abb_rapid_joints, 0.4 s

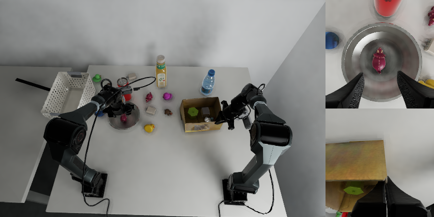R joints -8 101 -65 28 68 63, 287 -244 92, -7 42 -90, -99 -12 3, 3. L joints -17 95 -59 6 48 -32, 310 223 88, 19 3 -98, 20 -98 1, 59. Camera -167 -8 939, 52 3 -85, 5 -100 -1
T_ROB_R: MoveAbsJ [-8.2,101.1,-64.6,27.6,67.5,63.3], vmax, fine, tool0;
T_ROB_R: g_MoveTo 3.5;
T_ROB_L: MoveAbsJ [-16.8,94.8,-59.2,6.3,48.0,-32.5], vmax, fine, tool0;
T_ROB_L: g_MoveTo 59.2;

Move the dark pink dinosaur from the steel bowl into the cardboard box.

T_ROB_R: MoveAbsJ [-8.3,101.2,-64.6,27.6,68.2,63.3], vmax, fine, tool0;
T_ROB_R: g_MoveTo 0.0;
T_ROB_L: MoveAbsJ [-16.1,100.2,-56.8,6.9,37.4,-29.1], vmax, fine, tool0;
T_ROB_L: g_MoveTo 59.5;
